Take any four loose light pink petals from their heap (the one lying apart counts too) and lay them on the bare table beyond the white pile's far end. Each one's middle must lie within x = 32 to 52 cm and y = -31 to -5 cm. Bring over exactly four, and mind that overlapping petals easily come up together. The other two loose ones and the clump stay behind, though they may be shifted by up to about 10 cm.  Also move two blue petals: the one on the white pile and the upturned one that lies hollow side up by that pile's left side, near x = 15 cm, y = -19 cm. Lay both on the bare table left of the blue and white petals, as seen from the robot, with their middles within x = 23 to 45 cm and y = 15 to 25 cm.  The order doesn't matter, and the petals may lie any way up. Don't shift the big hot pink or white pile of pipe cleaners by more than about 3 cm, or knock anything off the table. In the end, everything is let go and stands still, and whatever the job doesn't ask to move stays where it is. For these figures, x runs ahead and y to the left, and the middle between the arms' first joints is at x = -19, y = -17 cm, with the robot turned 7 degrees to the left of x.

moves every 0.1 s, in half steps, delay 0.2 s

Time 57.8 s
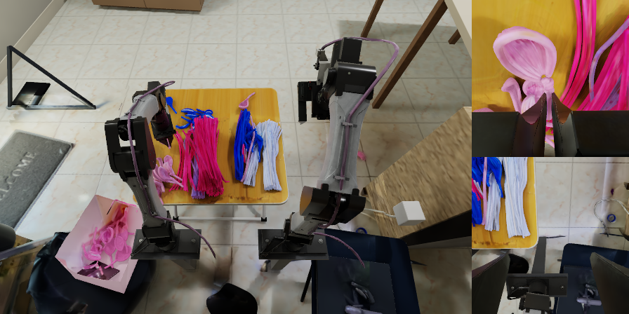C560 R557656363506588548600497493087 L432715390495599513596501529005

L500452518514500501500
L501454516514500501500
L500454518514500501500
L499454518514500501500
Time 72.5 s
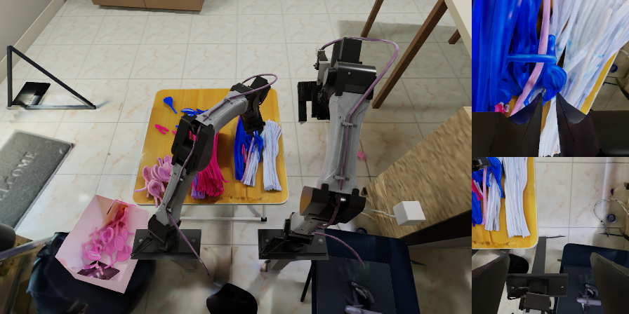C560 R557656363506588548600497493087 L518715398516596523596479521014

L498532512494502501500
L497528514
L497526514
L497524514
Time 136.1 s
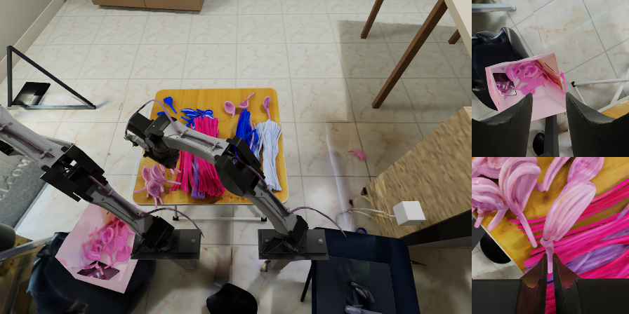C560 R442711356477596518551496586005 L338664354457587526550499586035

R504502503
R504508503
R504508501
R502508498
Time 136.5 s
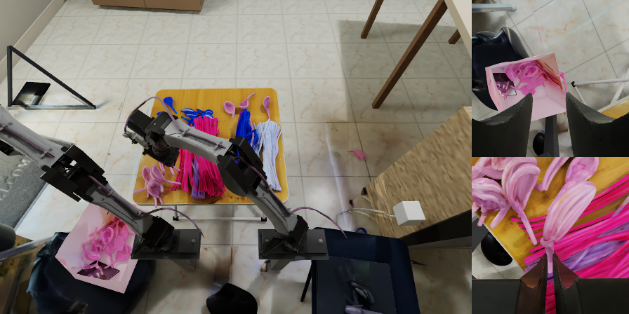C560 R442709357476595519551496586005 L338664354457587526550499586035

R500506498
hold
hold
R513488517500506500500
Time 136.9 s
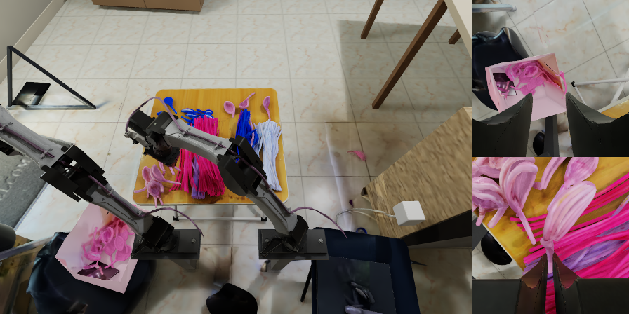C560 R442709357476596518551496586005 L338664354457587526550499586035

R530476532500514502500
R545462550500522502500
R552450557501526504500
R550444559503526507500
R545440562504526509500
R545442562504528511500
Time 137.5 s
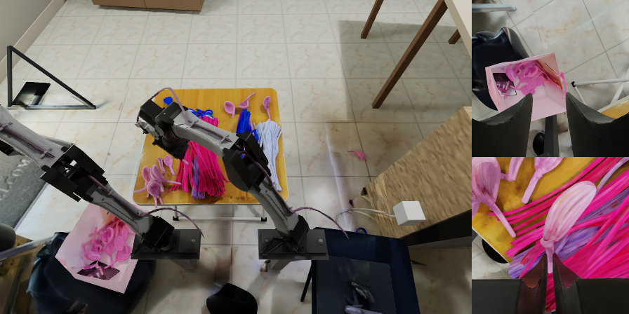C560 R451707366480596519561497579005 L338664354457587526550499586035

R547446564506528511500
R547452562504528511500
R547454560504528509500
R549460561504526511500
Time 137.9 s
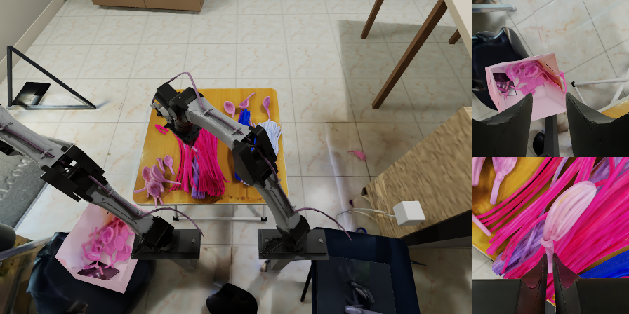C560 R459702375480595523571498570005 L338664354457587526550499586035

R549464563504526511500
R551468563504526511500
R548470566504526511500
R549476564504526511500
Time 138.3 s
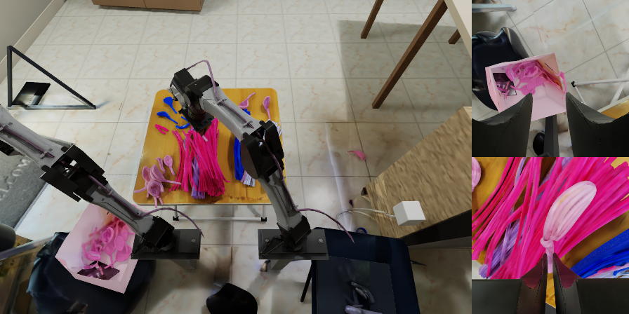C560 R470699387480594527581501558005 L338664354457587526550499586035

R548482566502526511500
R549494564500526508500
R546498568500526508500
R549516564497524507500
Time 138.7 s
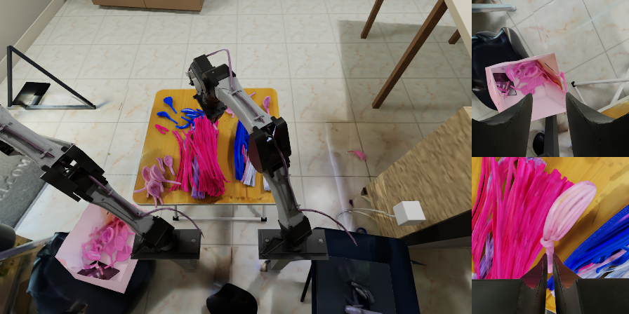C560 R478695396479593532588503547005 L338664354457587526550499586035

R549528564493524507500
R551528565494524509500
R548522566496524509500
R548518566500524510500
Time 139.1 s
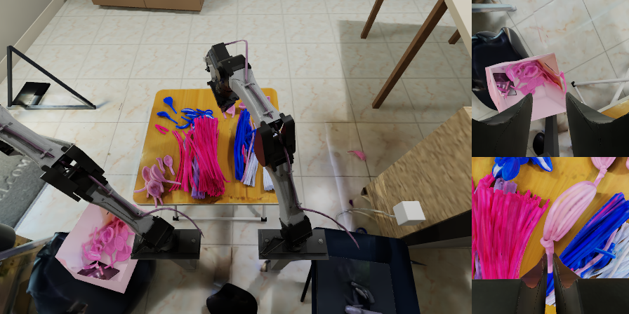C560 R488693407480591536593507535005 L338664354457587526550499586035

R548518566504524513500
R548520566506524513500
R548522566503524515500
R549530563501524515500
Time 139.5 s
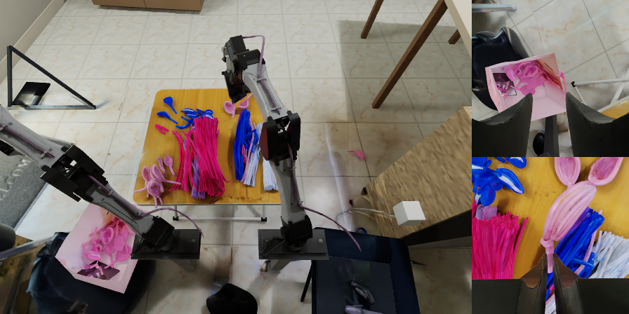C560 R498692420479587545597512522005 L338664354457587526550499586035

R548532568503524515500
R548530568505524517500
R548530568507524518500
R548538566504526519500
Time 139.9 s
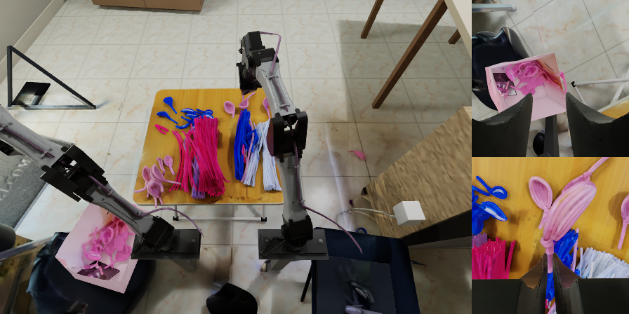C560 R508693431479583551598519510005 L338664354457587526550499586035

R547554560498528520500
R541582551490528520500
R534602545484530521500
R519614528478528518500
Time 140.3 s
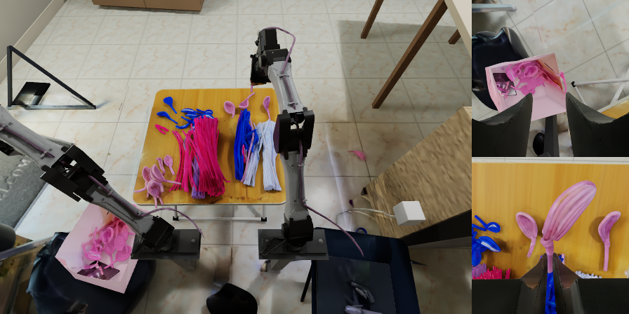C560 R517694442479577561596528498005 L338664354457587526550499586035

R509620516472528517500
R498618510473524515500
R497612507477520512500
R498584508484516509500
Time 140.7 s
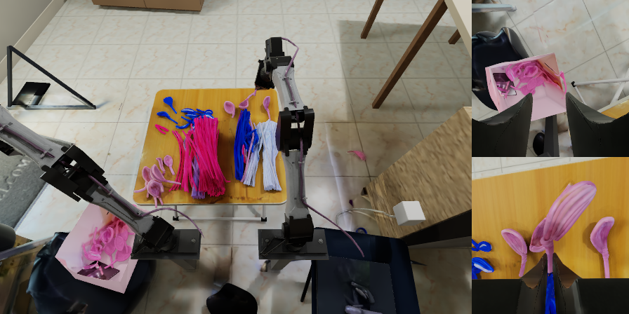C560 R520706445480580557593534485005 L338664354457587526550499586035

R498568508489512506500
R499570506489508504500
R499578504487506502500
R500578502487506502500
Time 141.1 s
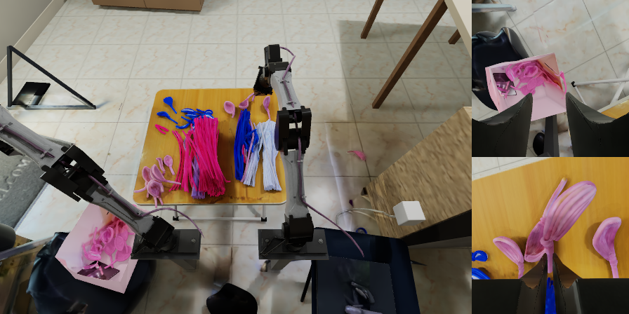C560 R519714447480581554590537477005 L338664354457587526550499586035

R500570502490506500500
R500562502490504500500
R500564500490504500500
R500566500490504500500
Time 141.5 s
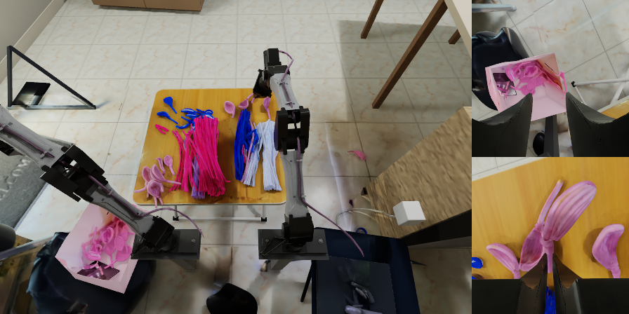C560 R519719448480582554589538476005 L338664354457587526550499586035

R500560502492504498500
R500554500492502498500
R500554498490502498500
R501554496490502498500
